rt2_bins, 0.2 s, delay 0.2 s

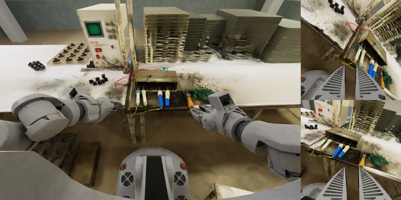R 154 -189 147, 83 13 -54, 28 -93 22, 35. L 194 182 129, 73 -23 -64, 34 -69 63, 30. Camera -225 23 544, 75 0 -67, -1 -100 0

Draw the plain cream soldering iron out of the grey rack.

0 131 133 125 132 125 127 181 135 122 125 138 132 119 189
